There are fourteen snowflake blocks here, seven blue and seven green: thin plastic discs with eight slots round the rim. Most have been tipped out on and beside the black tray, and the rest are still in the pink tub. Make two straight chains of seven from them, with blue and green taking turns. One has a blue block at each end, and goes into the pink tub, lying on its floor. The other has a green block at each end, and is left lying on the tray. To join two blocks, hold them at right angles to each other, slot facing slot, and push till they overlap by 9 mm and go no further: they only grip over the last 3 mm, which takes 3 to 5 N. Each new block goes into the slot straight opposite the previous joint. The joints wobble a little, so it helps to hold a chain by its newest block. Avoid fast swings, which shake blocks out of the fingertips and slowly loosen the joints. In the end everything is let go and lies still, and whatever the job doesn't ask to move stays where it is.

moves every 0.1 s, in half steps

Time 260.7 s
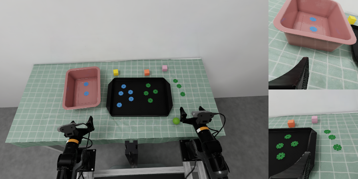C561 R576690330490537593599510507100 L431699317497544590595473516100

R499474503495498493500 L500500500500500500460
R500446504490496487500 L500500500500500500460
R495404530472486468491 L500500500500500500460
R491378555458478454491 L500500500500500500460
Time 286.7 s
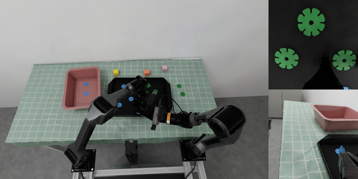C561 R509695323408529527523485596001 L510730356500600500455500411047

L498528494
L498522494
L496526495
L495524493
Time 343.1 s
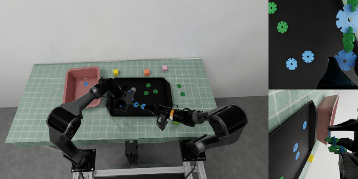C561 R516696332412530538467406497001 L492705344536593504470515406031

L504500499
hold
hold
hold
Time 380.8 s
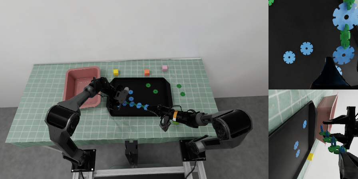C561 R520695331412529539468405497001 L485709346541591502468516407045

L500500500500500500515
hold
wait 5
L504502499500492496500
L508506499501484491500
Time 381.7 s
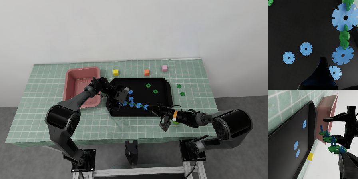C561 R520695331412529539468405497001 L485709346542591501469516406053

L512510497502478489500
L513506501505472485500
L515504500504472483500
L515502500504472483500
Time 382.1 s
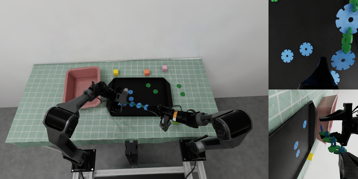C561 R520695331412529539468405497001 L486711345547588508483517403053

L511500502504482488500
L508496503504490494500
L505494502505496496500
L502494499
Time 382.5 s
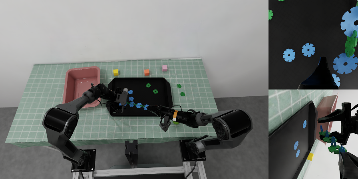C561 R520695331412529539468405497001 L487712346549586511489519402053

L502496499504498499471
L502496499502498499471
L503496501502498499484
L500498500502500499493
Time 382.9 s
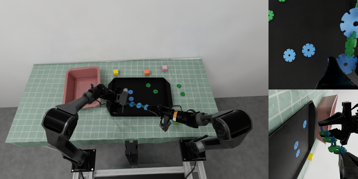C561 R520695331412529539468405497001 L487711345549586512490520403031

L500498500500500500493
L502498499499500498494
L502500499499500498504
L501500502500500500490
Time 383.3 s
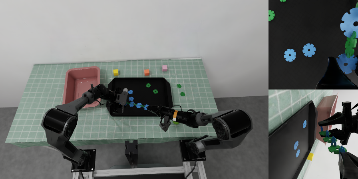C561 R520695331412529539468405497001 L487711346549586513490520403031

hold
L500500500500500500504
L500500500499508503500
L501498502498516507490
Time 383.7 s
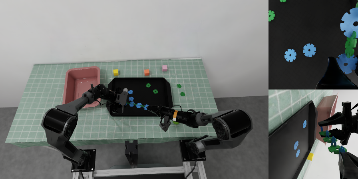C561 R520695331412529539468405497001 L488711346549586513489521403031

L501498502497522510490
L499500498494526511504
L500504496492526512500
L498504494492526514490
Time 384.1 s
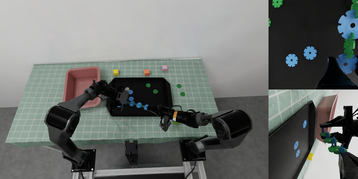C561 R520695331412529539468405497001 L488710347546588506476519405031

L496506495495518510490
L496506495496510506504
L496508495495504504500
L497508497497504503490
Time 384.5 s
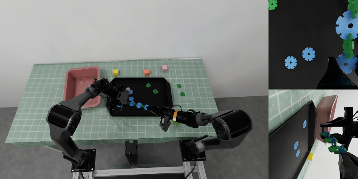C561 R520695331412529539468405497001 L488710346545589503471517406031

L497506497
L497506497497502503504
L497506497
L497504499499502503490
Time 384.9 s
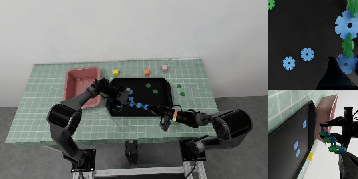C561 R520695331412529539468405497001 L488711346544590501470516406031

hold
L498502501500500500504
hold
L500500500500500500490
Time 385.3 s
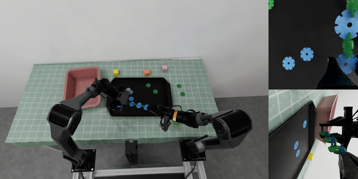C561 R520695331412529539468405497001 L488711346544590501469516406031

L504498499
L507496497500498500504
L511494496
L514492497500500500490
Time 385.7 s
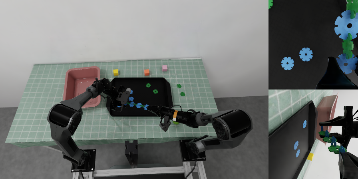C561 R520695331412529539468405497001 L488711346543590501469515406031

L516490496
L516490496502500499504
L516490496
L516490496501500497490
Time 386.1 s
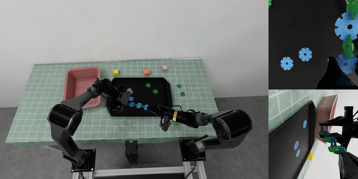C561 R520695331412529539468405497001 L488711345541591500469514406031

L514490499
L514490499502500495504
L514490499
L514490499502500495490
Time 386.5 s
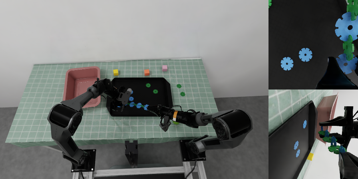C561 R520695331412529539468405497001 L488711345541591501469515406031

L512490497
L510490498500500496504
L508492499
L507492497499500498490
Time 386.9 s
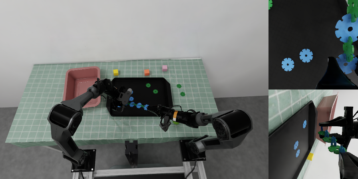C561 R520695331412529539468405497001 L489711345542591501469515406031

L506494498
L504494500499500498504
L502496499
L502496499499500498517
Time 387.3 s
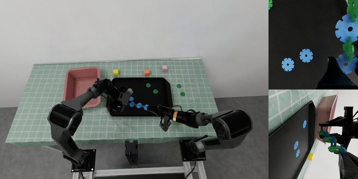C561 R520695331412529539468405497001 L489711345542591501469515406034

L502496499499500498517
L498498501499500498510
L485506506
L483508507
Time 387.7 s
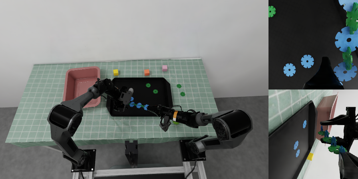C561 R520695331412529539468405497001 L492709344545589501469516406047

L484508504
L485510506
L485512506
L489512504
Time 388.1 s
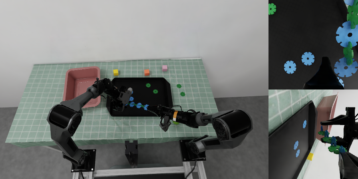C561 R520695331412529539468405497001 L490709345544590501470516406047

L492514501
L494512500
L494512500
L496512500
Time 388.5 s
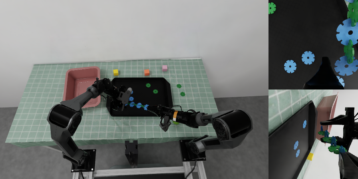C561 R520695331412529539468405497001 L490710346544590501469516406047

L496512500
L496508500
L496506500
L497504499
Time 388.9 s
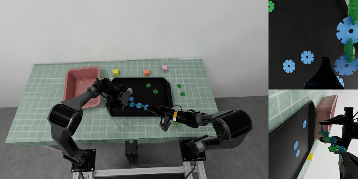C561 R520695331412529539468405497001 L489711345544590500469515406047

L497504499
hold
hold
hold
hold
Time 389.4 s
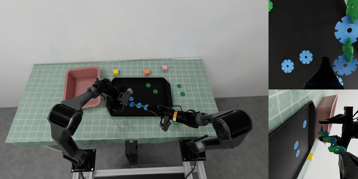C561 R520695331412529539468405497001 L489711345543590500469515406047

L500500500500500500476
L500500500500500500476
L500500500500500500488
L500500500500500500493
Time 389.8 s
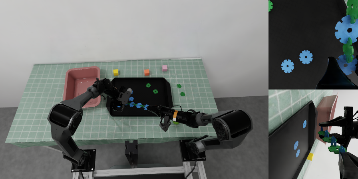C561 R520695331412529539468405497001 L489711345543590500469515406031

L500500500500500500493
L500500500500500500492
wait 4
R500500500499500498517
R500500500499500498517
R500500500500500500510
hold
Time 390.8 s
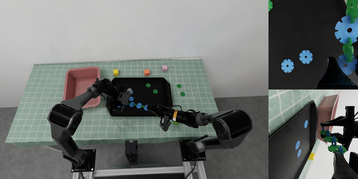C561 R520695331413530539467406498016 L489711345543590500469515406031

R498496501
R497496499
R497496499 L496502501
R498496501 L491504504
L482510509
L477512511
R511500523500506494500 L470506512498490501490
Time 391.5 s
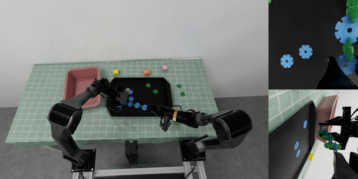C561 R520695331413529539467406497016 L486713347543590500469515406031

R523500547499514487500 L468498511497478503490
R538512592499528475506 L458486512496464506490
R551526626498538467506 L447474512495454509490
R564532647494546462508 L439466515495448510490
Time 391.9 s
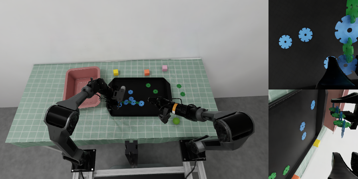C561 R524695346422538550455411499022 L478711348538592505486511402031

R572536652489552461506 L439466513495446510490
R580542649482558460508 L439468513495444510490
R587544644478560461506 L436470512494444511490
R588546631469562460508 L436470512494444511490
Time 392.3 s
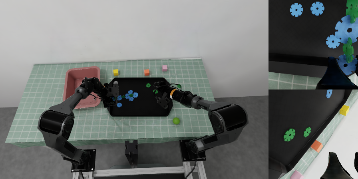C561 R536700371451556566440423520033 L468707351529595512515508401031

R586548616464562463506 L435470510494446511490
R576554589455562466508 L435470510495446510490
R568560564447562469506 L433468511495446510490
R540564525435554476508 L434468513495446510490
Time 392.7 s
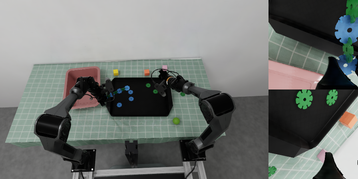C561 R546707388485577563440443556043 L457705352518597516542507410031

R520566496429548483506 L435468515495446510490
R490564463423536489500 L434470513495446510490
R469560443420528493500 L432472512495446510490
R455554429426518497500 L432474512495446510490
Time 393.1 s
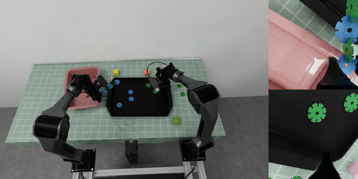C561 R544715386500595530452474584047 L446702354507599515566507426031

R449548425432510501500 L432476512495446510490
R462542435447506501500 L432480512496446512490
R473536448462502502500 L430486513496446512490
R487524466477500501500 L430490513494446511490
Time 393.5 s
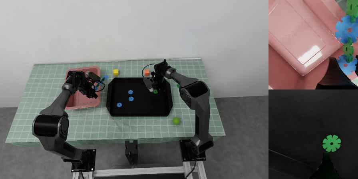C561 R537721378499600506455495589047 L435700356496599513585510448031

R496512478487500499500 L430494513494446511490
R500506485491500499500 L432498512494444511490
R503504486493500498500 L431502510494444513490
R504502488493500498500 L439508509496450512490
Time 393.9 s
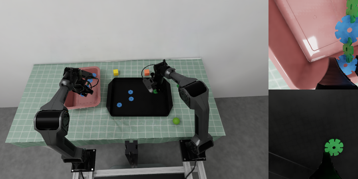C561 R536722377499600504455496589047 L424702357487599506595514474031

R504504488493500498500 L447510508495456510490
R503502490495500498500 L464512508497466508490
R502502493 L474512506498472507490
L487504505500482504490
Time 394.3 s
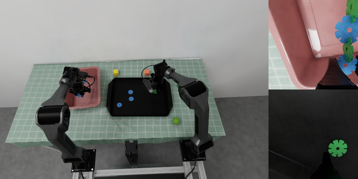C561 R537722376500600501455499589047 L418705358482598500598518491031

L491498506501490502490
L495492504
L495492504
L497492503
L498490505
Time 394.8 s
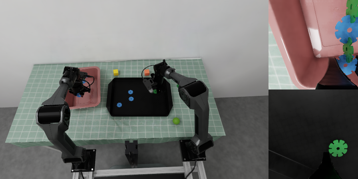C561 R537722376500600501455499589047 L417705358482598500598518493031

L497492503
L498496501
L498498501
hold
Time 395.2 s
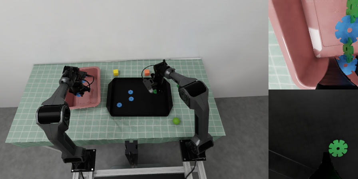C561 R537722376500600501455499589047 L417705358482598500598518494031

hold
hold
hold
hold
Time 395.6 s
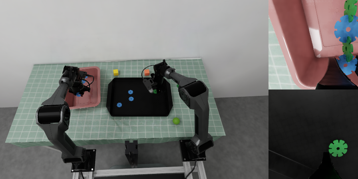C561 R537722376500600501455499589047 L417705358482598500598518494031

hold
hold
hold
R502510499 L502514499506500500490
R501518497500502500500 L502528499511500500490
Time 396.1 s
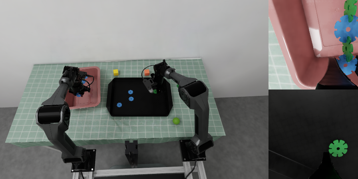C561 R537723376500600501455499589047 L417706358482598500598518494031

R501530497 L502550499517500500490
R501538497500504500500 L501560504523500499490
R500544500 L502566506525500499490
R500548500 L503568507525500499490
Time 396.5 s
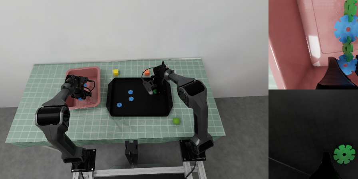C561 R537728375501600500456500590047 L417716357482598510598519496031

R500538500 L503560507519502499490
R498528501 L503552507513502499490
R500526500 L501542504
R500528500 L503536501
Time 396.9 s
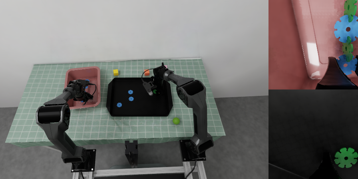C561 R537730375500600500456500590047 L417723358481597516598519497031

R500528500 L502528499
R500526500 L502524499
R500528500500500500477 L504516499
R500528500500500500477 L503512497
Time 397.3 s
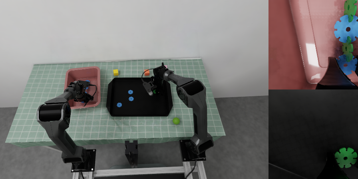C561 R537730375500600500456500590034 L417726358481597516598519497031

R500526500500500500488 L503508497
R500524500500500500494 L503508497
R500526500500500500494 L503508497
R500526500500500500494 L503508497
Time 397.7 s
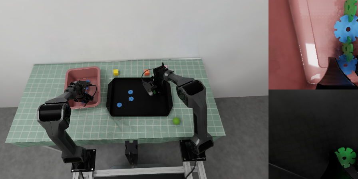C561 R537730375500600500456500590031 L417726358482597517598519497031

R500526500500500500504 L503506497499500498530
R500526500 L501504497499500498530
R500526500 L502502499499500498519
R500526500
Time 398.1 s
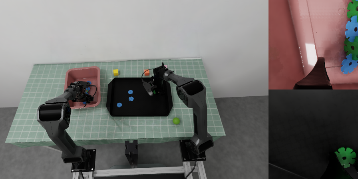C561 R537730375500600500456500590031 L417727358482597517598519497059

R500526500
R500526500
R500526500
R500526500
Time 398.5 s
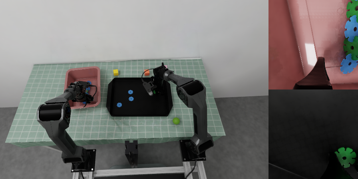C561 R537730375500600500456500590031 L417727358482597516598519497059

R500526500
R500526500
R500526500
R500526500
R500526500
R500526500
R500526500
R500504500 L500488500
R500484500 L500476500
R483458479500500504500 L499454498
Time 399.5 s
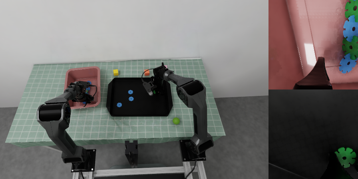C561 R537729375500600500456500590031 L418726358483597516598518497059

R465432460500498511500 L498432501
R437414428499498520500 L490410530527490502500
R417412404498498527500 L484398553551482504500
R406418386496498529500 L493400569571476496500
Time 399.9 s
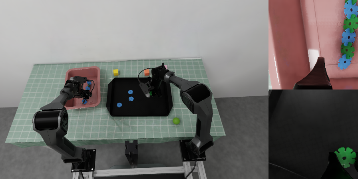C561 R527717364491600500454496589031 L417713362481594529598518505059

R402422382496498529500 L502408570580478490500
R398426383496500529500 L529420557579486476500
R395428386497500531500 L553426548577494466500
R406440404498500527500 L587436526566504450493
